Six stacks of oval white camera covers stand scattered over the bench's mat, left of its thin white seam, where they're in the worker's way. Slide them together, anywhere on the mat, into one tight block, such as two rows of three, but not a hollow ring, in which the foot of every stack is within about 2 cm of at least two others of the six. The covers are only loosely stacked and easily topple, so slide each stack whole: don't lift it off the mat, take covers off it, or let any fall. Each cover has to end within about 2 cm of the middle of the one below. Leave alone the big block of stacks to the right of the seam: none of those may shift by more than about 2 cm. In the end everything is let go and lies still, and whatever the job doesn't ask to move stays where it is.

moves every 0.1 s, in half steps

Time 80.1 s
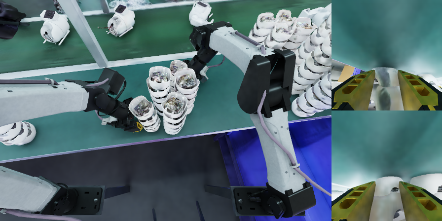C564 R513634346449583478536497407045 L475634304554584498505499600045

R483504488499494504500 L519496500498502495500
R487504489499496504500 L515498501
R493504491 L508498501
R498504493 L504500501
R501504496
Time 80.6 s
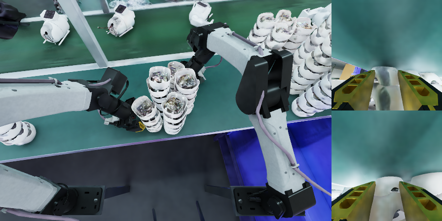C564 R510634344448582477538498408045 L477634304556583497505501600045

R503504497
R504502499
R504500499
R504498501
R504498501
R504498501
R504498501
R504498501
R504498501
R518494509 L472490494498500499500
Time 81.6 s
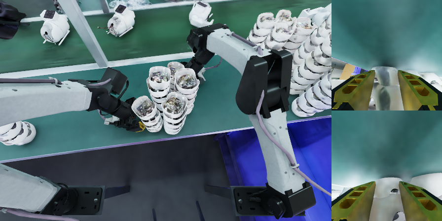C564 R510634344448582476538497408045 L477634304556583496505501600045

R532490516 L445480488
R532490518 L445478488
R535480532510502502500 L435470487503498497500
R540470536513504500500 L425472471501496498500
R545460535515504501500 L412474462
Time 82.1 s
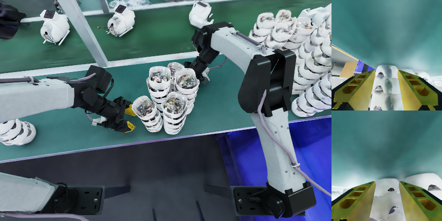C564 R515634343449581473538494408045 L466630301557582495502504600045

R538458535515504499500 L431480468502498501500
R540450525515502499500 L431482467504498501500
R543440516515500499500 L425484460501496504500
R547430511515500501500 L412484455500494506500
R545432510515500501500 L432490465502498505500
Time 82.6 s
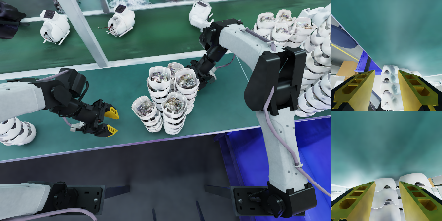C564 R522631343448581473537493407045 L452625296557582497497506600045

R531442509515498501500 L431490462504500506500
R518454502513496500500 L425490454502498507500
R510462495510496502500 L414486450503496510500
R509462499511496500500 L432492458505500508500
R506458506513498500500 L431490460505502508500
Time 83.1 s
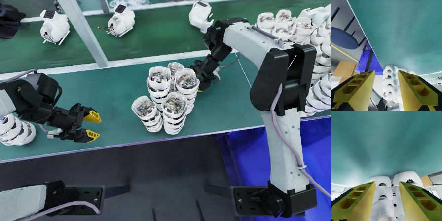C564 R524630341449581471538492408045 L439621291556583500492505600045

R506458513515498501500 L426486456503500510500
R506458513515500501500 L416480457507498511500
R506460513513500500500 L432482469511502510500
R504460512513500500500 L433482467511502510500
R503464514513500500500 L429480461507500511500
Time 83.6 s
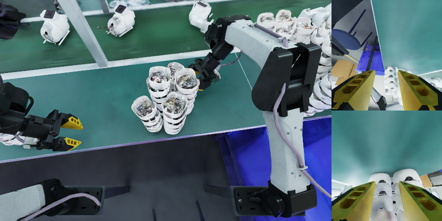C564 R524627341448581473539494408045 L426617284555583503486506599045

R504476512510500502500 L419480454506498513500
R504490508 L435484463508504513500
R505500504 L435486457507504511500
R505502504 L430486451503504510500
R503502503 L421486443501502509500
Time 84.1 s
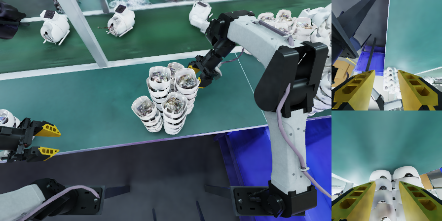C564 R524624342448582475539497408045 L413613277553584509479503598045

R503502503 L439492452499506508500
L439492450499506508500
L436490447499504508500
L424488440499502508500
L442492449500504506500
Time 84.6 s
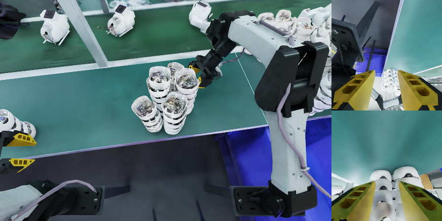C564 R525624342448582475539497408045 L399611270550586512474501597045

L441496451500506506500
L437496452501504504500
L425498449499502502500
L444498454
L444504461500504500500
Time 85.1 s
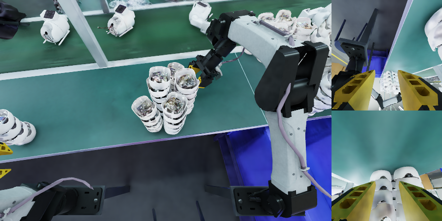C564 R525624342448582475539497408045 L384611264549586516471499596045

L438506465502502501500
L424510464
L443508469500502500500
L445512480501502498500
L441516491501500496500
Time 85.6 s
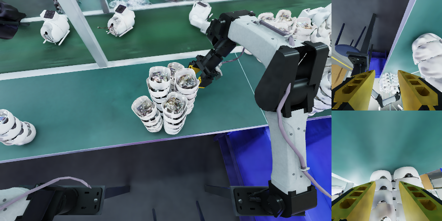C564 R525624342448582475539497408045 L370614261549585519470496595045

L430522500503498492500
L450516497501498492500
L455518511500498494500
L455520524498498493500
L448526537496498492500
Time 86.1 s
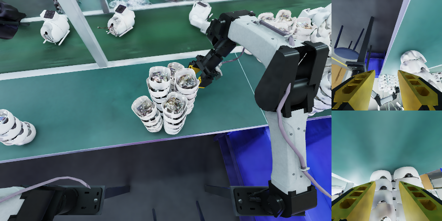C564 R525624342448582475539497408045 L356619265551584520469496595045

L466522530496498492500
L477522541496500492500
L479520546496500494500
L480524550494500494500
L487520542495500492500
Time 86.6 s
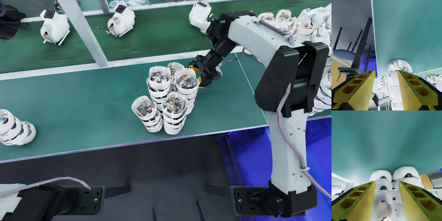C564 R525624342448582475539497408045 L349625276553583519471497596045

L493512525494498494500
L498510518496498494500
L500508517495498496500
L502508518495498496500
L503508516
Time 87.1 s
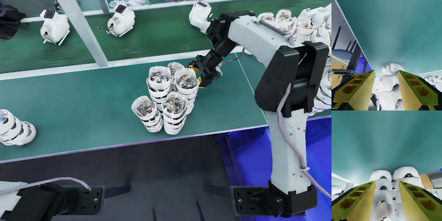C564 R525624342448582475539497408045 L347628281554582518471498596045

L502506511
L500506511
L498508510
L500508511
L502506505497500497500
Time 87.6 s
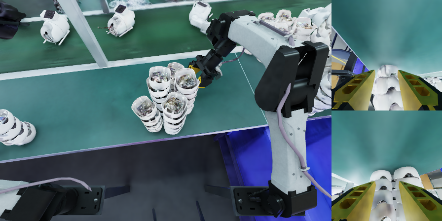C564 R525624342448582475539497408045 L347630284554582517471499596045

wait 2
L502500494
L504500495
L504500495
L504500495
L504500495
